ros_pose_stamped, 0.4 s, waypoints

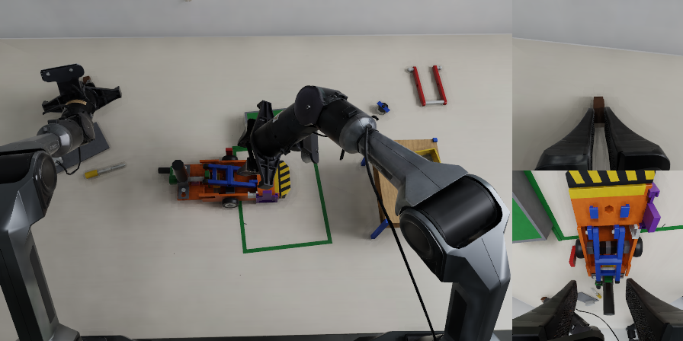R 359 15 109, 4 53 -85, -100 2 -3, 54. L 591 379 22, 84 18 -52, 21 -98 0, 11. Camera 3 3 850, 41 -1 -91, -2 -100 0
right_pose: {position: {x: 0.3592, y: 0.0151, z: 0.1088}, orientation: {x: -0.674, y: 0.684, z: 0.185, w: 0.208}}
right_gripper: {position: 0.0537}
left_pose: {position: {x: 0.5911, y: 0.3795, z: 0.0215}, orientation: {x: -0.866, y: -0.093, z: -0.489, w: 0.050}}
left_gripper: {position: 0.0114}

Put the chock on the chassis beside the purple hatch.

right_pose: {position: {x: 0.3811, y: -0.0034, z: 0.1663}, orientation: {x: -0.654, y: 0.683, z: 0.177, w: 0.274}}
right_gripper: {position: 0.0536}
left_pose: {position: {x: 0.5962, y: 0.3411, z: 0.0463}, orientation: {x: -0.874, y: -0.011, z: -0.483, w: 0.057}}
left_gripper: {position: 0.0000}
